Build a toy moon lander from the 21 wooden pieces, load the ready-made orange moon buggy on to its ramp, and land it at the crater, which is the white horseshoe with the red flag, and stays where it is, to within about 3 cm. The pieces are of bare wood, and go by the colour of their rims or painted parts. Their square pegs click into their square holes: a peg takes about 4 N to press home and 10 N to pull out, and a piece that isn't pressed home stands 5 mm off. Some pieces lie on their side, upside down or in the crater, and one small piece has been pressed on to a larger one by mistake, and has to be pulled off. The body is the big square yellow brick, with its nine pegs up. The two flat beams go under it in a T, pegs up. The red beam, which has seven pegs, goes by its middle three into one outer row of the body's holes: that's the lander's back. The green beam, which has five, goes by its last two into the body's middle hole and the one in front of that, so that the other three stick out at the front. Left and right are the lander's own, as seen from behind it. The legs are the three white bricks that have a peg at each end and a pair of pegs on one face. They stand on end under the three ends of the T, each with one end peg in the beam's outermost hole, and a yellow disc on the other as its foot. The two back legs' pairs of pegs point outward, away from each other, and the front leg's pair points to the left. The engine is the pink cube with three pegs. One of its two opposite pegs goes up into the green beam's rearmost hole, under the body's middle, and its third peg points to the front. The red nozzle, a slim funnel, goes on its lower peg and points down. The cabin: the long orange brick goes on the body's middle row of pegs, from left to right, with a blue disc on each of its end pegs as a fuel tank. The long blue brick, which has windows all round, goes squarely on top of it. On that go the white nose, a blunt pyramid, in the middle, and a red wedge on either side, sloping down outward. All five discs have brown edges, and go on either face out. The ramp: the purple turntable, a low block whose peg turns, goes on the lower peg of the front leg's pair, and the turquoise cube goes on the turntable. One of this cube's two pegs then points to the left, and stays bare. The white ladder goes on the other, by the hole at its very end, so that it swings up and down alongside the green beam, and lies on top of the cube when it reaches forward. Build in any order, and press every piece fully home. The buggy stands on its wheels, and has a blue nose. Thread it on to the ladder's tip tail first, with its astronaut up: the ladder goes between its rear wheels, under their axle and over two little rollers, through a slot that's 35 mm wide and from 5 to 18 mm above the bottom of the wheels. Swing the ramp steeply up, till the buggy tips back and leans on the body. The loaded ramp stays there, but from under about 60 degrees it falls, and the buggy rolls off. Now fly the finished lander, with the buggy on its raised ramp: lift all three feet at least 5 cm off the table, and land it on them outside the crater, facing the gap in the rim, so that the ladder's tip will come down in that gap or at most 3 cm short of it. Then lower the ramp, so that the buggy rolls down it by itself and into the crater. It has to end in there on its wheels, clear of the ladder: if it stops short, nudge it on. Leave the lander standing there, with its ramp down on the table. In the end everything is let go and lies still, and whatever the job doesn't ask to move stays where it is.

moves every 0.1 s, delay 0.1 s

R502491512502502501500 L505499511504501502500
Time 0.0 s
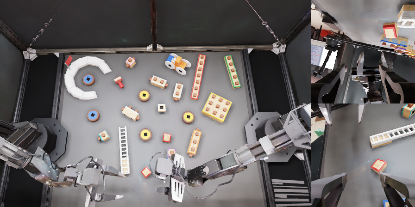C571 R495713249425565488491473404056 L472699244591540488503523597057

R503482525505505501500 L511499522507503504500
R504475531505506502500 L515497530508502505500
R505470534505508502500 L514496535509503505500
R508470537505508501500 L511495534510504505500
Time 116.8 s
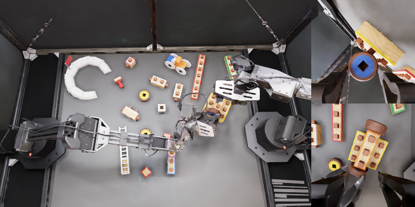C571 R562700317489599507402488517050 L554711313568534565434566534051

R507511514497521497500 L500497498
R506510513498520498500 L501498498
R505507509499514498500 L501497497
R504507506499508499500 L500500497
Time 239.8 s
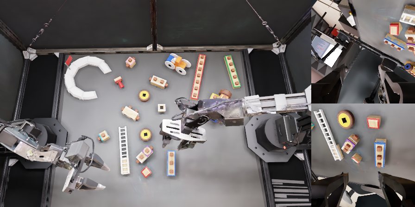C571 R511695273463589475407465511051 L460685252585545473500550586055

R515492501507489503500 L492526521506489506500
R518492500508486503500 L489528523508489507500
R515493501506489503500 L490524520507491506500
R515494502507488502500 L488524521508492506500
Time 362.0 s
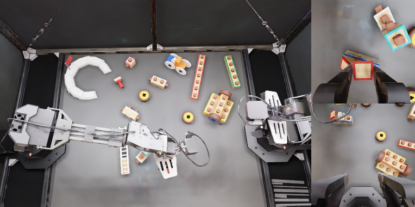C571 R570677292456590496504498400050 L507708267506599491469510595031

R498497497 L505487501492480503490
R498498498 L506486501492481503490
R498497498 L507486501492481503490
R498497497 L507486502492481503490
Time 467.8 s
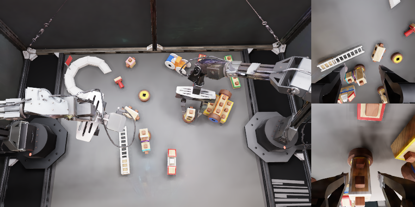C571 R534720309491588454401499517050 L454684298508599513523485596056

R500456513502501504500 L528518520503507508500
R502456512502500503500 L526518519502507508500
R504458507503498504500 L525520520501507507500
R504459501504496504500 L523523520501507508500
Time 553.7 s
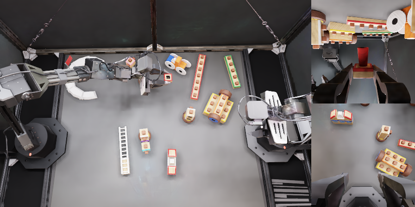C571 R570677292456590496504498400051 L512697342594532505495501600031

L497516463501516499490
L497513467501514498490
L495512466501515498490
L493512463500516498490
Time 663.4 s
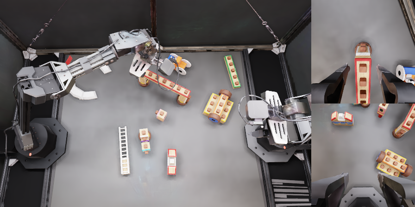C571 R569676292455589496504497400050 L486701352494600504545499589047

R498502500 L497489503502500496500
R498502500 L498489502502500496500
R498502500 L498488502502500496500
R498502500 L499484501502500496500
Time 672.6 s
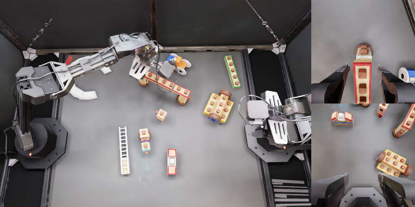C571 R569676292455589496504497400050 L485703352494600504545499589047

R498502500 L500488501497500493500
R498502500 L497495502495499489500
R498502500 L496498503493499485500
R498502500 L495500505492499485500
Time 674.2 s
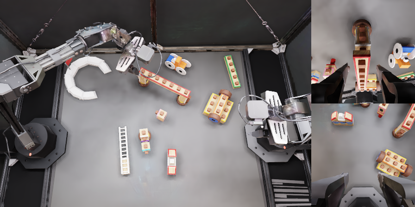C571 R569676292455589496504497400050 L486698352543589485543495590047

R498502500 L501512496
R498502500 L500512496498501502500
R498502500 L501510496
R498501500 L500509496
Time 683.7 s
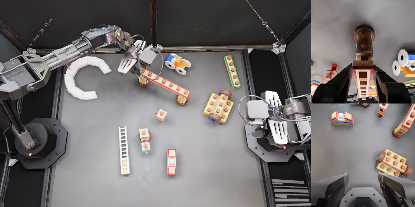C571 R569676292455589496504497400050 L486704351538590481545499589031

R497501500 L501497506
R498502500 L501498505
R498501500 L502498503
R497501500 L501499503
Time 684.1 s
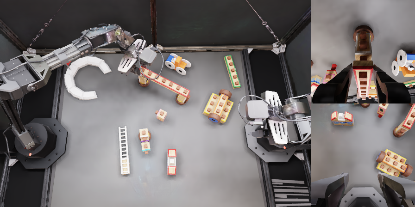C571 R569676292455589496504497400050 L486703352537591482545499589031

R498503500 L501499503
R498501500 L501499504
R497501500 L501500503
R498502500 L501499502
R498502500 L501499503
R498501500 L501499504
R498502500 L501499502
R498502500 L501498503
R498502500 L501499503
R498502500
R497501500 L501499502
R498502500 L501499502
R498502500 L501499502
R497501500 L501500502
R498502500 L501499503
R498502499 L501499502
R498502500
R498502501
R499503500
R498502500 L501500502
R497501500 L501499501
R498502500 L501499502
R497501500
R498502500
R498502500
R498502500 L499498499499500499490
R498501500 L497498498
R498502500 L497499497
R498502500 L496499499499500499490
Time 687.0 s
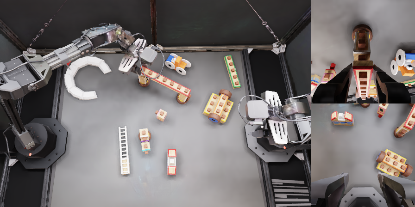C571 R569676292455589496504497400050 L487703353538591482544499590031

R498502499 L496499499
R498502500 L496500498
R498502500 L496498500
R498502500 L496497500
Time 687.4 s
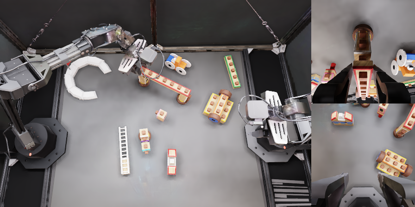C571 R569676292455589496504497400050 L487703352539590482544500590031

R497501500 L497498498
R498501500 L496499499
R498501500 L496498500
R498502500 L496498500
R497501500 L497498499
R497501500 L496498500
R498502500 L496498499
R498503500 L496497500
R498501500 L496498499
R498502500 L496498499
R497502500 L496497500
R498501500 L497498499
R498502500 L496497500
R498502500 L496498499
R498501500 L496498499
R498501500 L496498499
R498502500 L496498499500500498490
R497501500 L495499499
R498501500 L496497500
R498502500 L495497501
R498502501 L496496500
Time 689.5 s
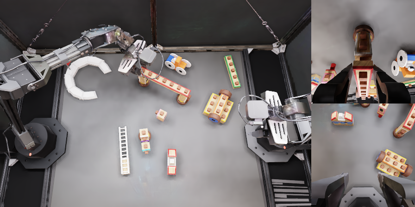C571 R569676292455589496504497400050 L487704352539590481544500590031

R497501500 L495495500
R498500500 L496496499
R498501500 L496496500
R498501500 L496495500
R498502500 L496496500
R498501500 L496496500
R498501500 L495496500
R498501500 L496497499
R498503500 L497495499
R497501500 L496497499
R498501500 L496497499
R498502500 L496496499
R497501500 L496496499
R498502500 L496496500
R498502499 L496495500
R497501500 L496496500
R498503500 L496496500
R498501499 L496496499
R497501500 L495497499
R497501500 L496496500
R498501500 L497495500
R498501500 L496495501
R498502500 L497497500
R498501500 L497497500
R498501500 L497498499
R498502500 L498496499
R497501500 L498497499
R498502500 L497497499
R498501500 L498496500
R498500500 L497496500
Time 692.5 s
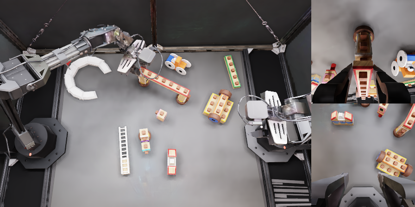C571 R569676292456590496504497400050 L486704352540590481544499590031

R498501500 L498497500
R498501500 L498497499
R498501500 L499497499
L498497500
L498500499499501499490
L499504498498501498490
L498506499497501498490
L498507498497500499490
L497508499
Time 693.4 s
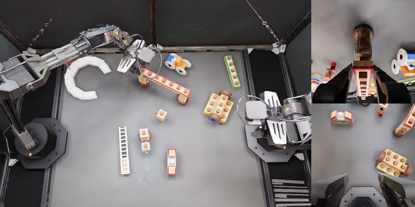C571 R569677292456590496504497400050 L486704352542589480544499590031

L498509498
L498510499
L498510498
L497509498
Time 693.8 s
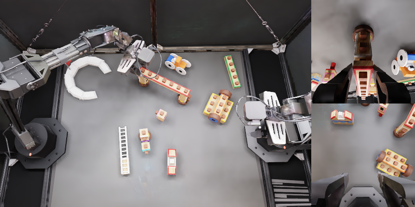C571 R569677292457590496504497400050 L486705352542588480544499590031

L497507499
L498506498
L498505499
L498506497
L498505499
L498506497
L498504498
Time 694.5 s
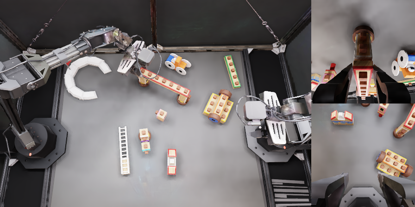C571 R569677292456590496504497400050 L486706352543588480544499590031

L497505498
L498505497
L497505498
L498506498
L498504499
L498505498
L498506498
L498504498
L497505499
L498506497
L497504499
L498505498
L497505499
L498504498
L499504498
L499503499
L498503499
L499503500
L499503499
L499503499
L499504499
L498503500
L499503499
L498504499
L498506499
L497508498499501501490
L498510497
L498508497
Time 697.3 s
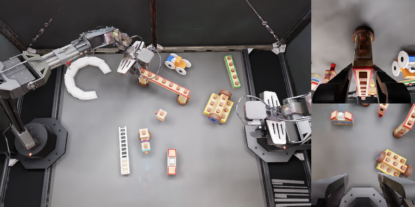C571 R569677292456590496504497400050 L486706352543588479544500590031

L495512497499501503490
L492514500501502505490
L489516499500502506490
L489516499501503506490
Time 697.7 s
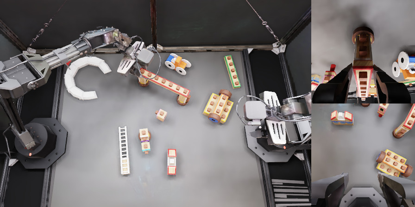C571 R569677292456590496504497400050 L486707352543588479544500590031

L489517500501502506490
L489517500501502506490
L489517500500502506490
L488517501500502506490
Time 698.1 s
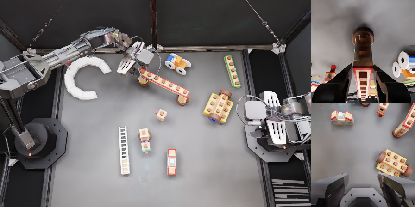C571 R569677292456590496504497400050 L486707352542588480545499589031

L493509501500501503490
L497504500500501502490
L497504500
L496505501
L496505500
L496506500
L496506501
L496506500
L496505500
L496506500
L496505501
L496505500
L497505501
L497505500
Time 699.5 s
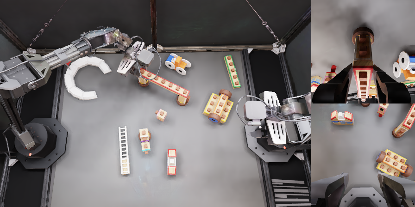C571 R569677292456590496504497400050 L486707352542589480546499589031

L497505500
L496504500
L496504501
L497505501
L497504501
L497506500
L496506500
L497505500
L497506500
L496506500
L497505500500500501521
L497505500500500501521
L497505499500500501518
hold
L501498500
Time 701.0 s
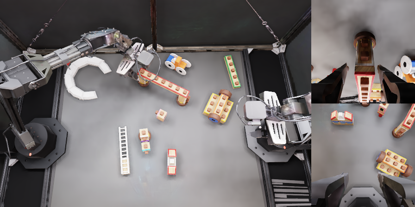C571 R569677292456590496504497400050 L484709352539590479546500589051

L501498501
L502497501
L502497501
L501497501
L502497501
L503496500
L501486503
L499477506501500497500
L498473508502500497500
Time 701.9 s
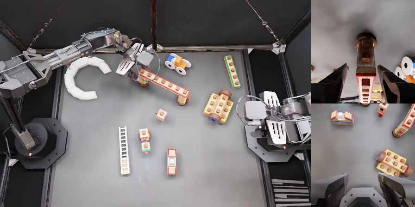C571 R569677292456590496504497400050 L484709352539590478546501589051

L498470509502499496500
L498470508502499496500
L498469507502500497500
L499476506502499497500
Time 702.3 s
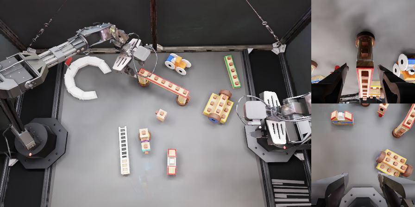C571 R569677292456590496504497400050 L482704354539589478546501589051

L501481504502499497500
L503485503502499497500
L504486503502499497500
L504487503502499497500
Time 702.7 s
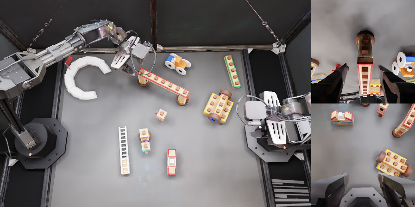C571 R569677292456590496504497400050 L481702354539589478547501588051

L504486503502499497500
L504487503502499497500
L504487503502499497500
L504488502502499497500
L504486503502499497500
L504487502502499497500
L504486502502499497500
L503487503502499497500
L503488503
L504488502
L504488502502499497500
L504488502
L503491502
L503491501
L502492502
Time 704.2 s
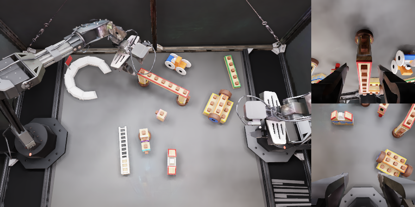C571 R569677292456590496504497400050 L481701354540589479546500589051

L502492501
L503492500
L503491501
L503492501
L503492501
L503492501
L502493501
L502495501
L501496502
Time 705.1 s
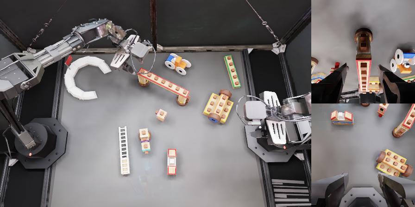C571 R569677292456590496504497400050 L481700354541589480546499589051

L501497502
L502497501
L502496501
L502496500
L501497502
L501497501
L501496502
L502496501
L501496501
L501497501
L501495501
L501492501
L501483500
L500480499500500500500
L500485501
L501492500
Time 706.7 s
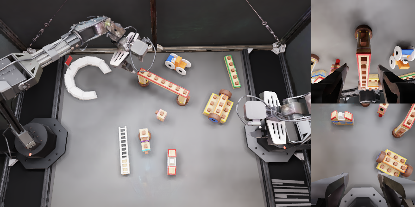C571 R569677292456590496504497400050 L481695354541589480546499589051

L501495500
L501496500
L501497500
L502496501
L501497500
L501497501
L500498501
L500497501
L501497500
L500497501
L500497501
L501497500
L501497501
L501497501
L501497501
L501498501
R497505504502497498505 L499490488501499501500
R495510507504493496505 L498483474500498503500
R494511509505493495500 L497482470500499503500
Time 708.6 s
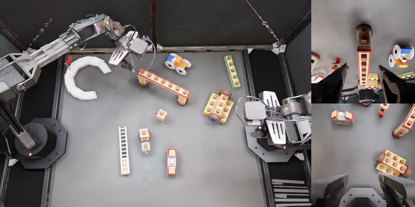C571 R568677292457590496507499400053 L481693353541589481544499590051

R495513510505492494500 L496485462500500504500
R495514512506490494500 L493485461500499504500
R496515512505491494500 L492485463500498505500
R496515512505490494500 L490486463501498505500
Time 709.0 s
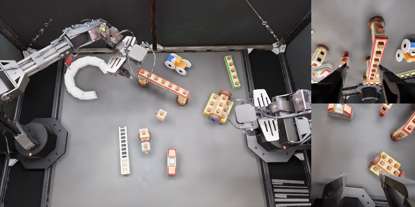C571 R566681296462593498518505402055 L479686342539590482542500591051

R497516513505489493500 L489487462501498505500
R497515512504490493500 L488489464500498504500
R498515513504490493500 L486489464500497504500
R498516513504489493500 L484490463501497504500
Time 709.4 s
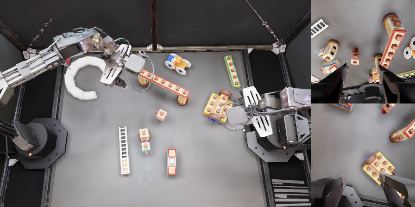C571 R564685301469595500532510406055 L476679330536592485538501593051

R499515512503490494500 L484492465501497504500
R499516513503489494500 L482493465501497504500
R500516513502489493500 L480494466501496504500
R500515513502489494500 L480495469501496504500
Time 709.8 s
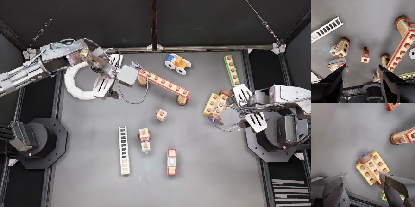C571 R562689305474597501545513411055 L472675320534593488533500594051

R502516512502489493500 L478496468501496503500
R502518513502488493500 L475498468501495503500
R502517512501489493500 L476498472501495503500
R502516513500489494500 L474501472501496503500
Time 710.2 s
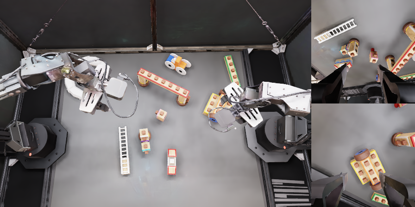C571 R561694310482598501560512421055 L463670308534594492525499597051

R503516514500489494500 L472502472501495503500
R503515512500489495500 L473503474501495503500
R505517511500489494500 L471504476502495502500
R506517512499488494500 L468507478502493502500
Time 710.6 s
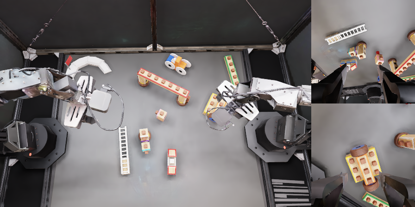C571 R561699315489599500572508431055 L454668298535594495518498598051

R505516511499489494500 L471508480501494502500
R506516511498489494500 L470510482501494502500
R506515510498489495500 L470512485501493502500
R507515509498490496500 L472512487501494501500
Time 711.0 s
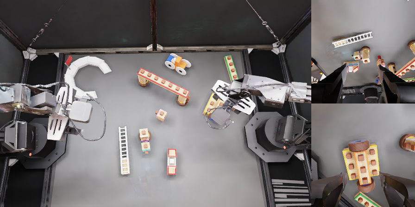C571 R561704319495600499581503441055 L444667292536593499510497599051

R507511506499493497500 L480512491501496502500
R507511503499496497500 L484512495501497502500
R505512501499497498500 L487513497501497502500
R506512501499497498500 L488513498500497502500
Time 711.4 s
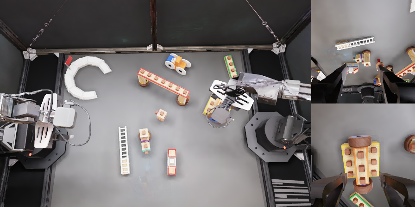C571 R562708322499600498586500449055 L436668288539592501503497600051

R505510501499498499500 L490511498501497502500
R505508500499498498500 L492511498501497503500
R505508500 L493511498501499503500
R505507499 L494511499501499503500
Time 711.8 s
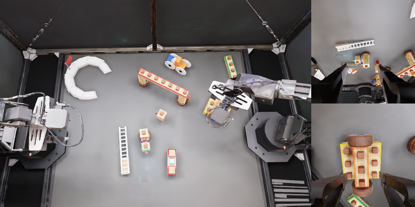C571 R562712323500600497588498452055 L431670286541591503498498600051

R505508499499498499500 L494511499501498503500
R505506500 L495511499501498504500
R505504499 L498510499501499504500
R505502497 L500509501501500504500
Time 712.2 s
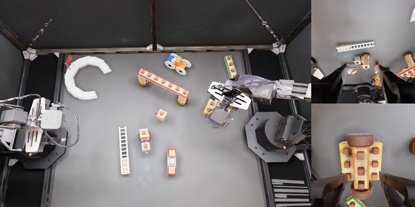C571 R562714323501600497589498454055 L429670286542591503496498600051

R505502498 L501509501502501504500
R505501498 L502509502501500504500
R505502497 L502508502502500504500
R505501498 L502509501501500505500
R504501498 L502508501501501504500
R505501498 L502508501501500504500
R505501498 L502508501501500504500
R503501498 L502508501501500504500
R503500499 L502508501501501504500
R502499498 L502508501502500504500
R503500498 L503509501502500504500
R502500499 L502508501501500504500
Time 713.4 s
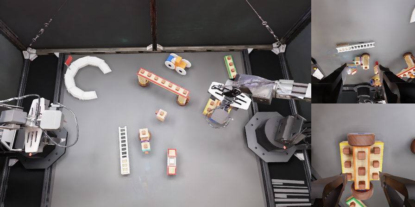C571 R563715323501600497589498454055 L428671286542591503496498600051

R503500498 L502508501501501504500
R502500498 L502508501501500504500
R502500498 L502508501501500504500
R503500499 L502508501501500504500
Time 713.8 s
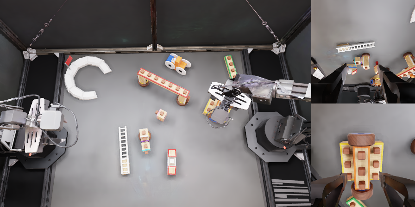C571 R563715323501600497589498454055 L428671285542591503496498600051

R503500498 L502509502501500504500
R502504497 L502508502501500504500
R501507497500499499500 L502508502502500504500
R501507497 L503508502501500504500
R502507497 L503508501501501504500
R503507496 L503508501501500504500
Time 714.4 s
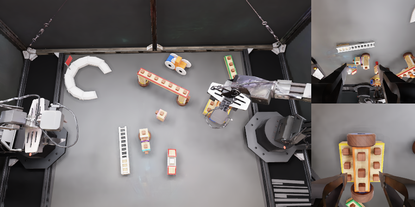C571 R563716323502600497589497454055 L428671286542591503496498600051

R503508496 L503508502502500504500
R502508496 L503508502501500504500
R502508496500498499500 L503508502501500504500
R502508496 L503508501501500504500
